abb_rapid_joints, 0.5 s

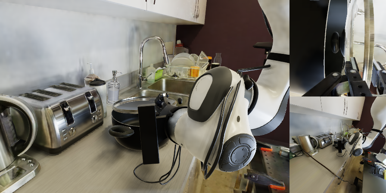R joints 54 20 -13 -135 -84 103 -118, 517 121 155, 66 -73 -19, 14 -13 98, 18. Camera 327 646 396, 38 -87 -33, -92 -40 0
MoveAbsJ [53.7,19.7,-12.8,-134.6,-84.2,103.1,-118.1], vmax, fine, tool0;
g_MoveTo 18.4;

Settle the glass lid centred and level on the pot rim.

MoveAbsJ [53.2,21.6,-12.8,-133.1,-84.1,104.1,-116.2], vmax, fine, tool0;
g_MoveTo 0.0;
